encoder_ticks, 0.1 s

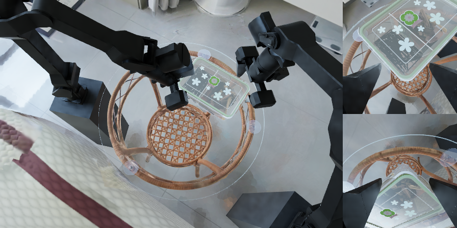R joints -32 126 105 -68 -9 95, 275 -70 65, -10 12 -99, -75 -66 0, 85. L joints 10 87 45 -15 -8 -11, 190 97 61, 37 -41 -83, -74 -67 -1, 86. Camera -114 -41 721, 29 17 -94, 51 -86 0
1687,3478,3239,1273,1949,3131,85,2166,3040,2559,1877,1962,1922,86

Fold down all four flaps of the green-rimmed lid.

1692,3476,3232,1282,1943,3135,86,2168,3047,2566,1882,1964,1926,86
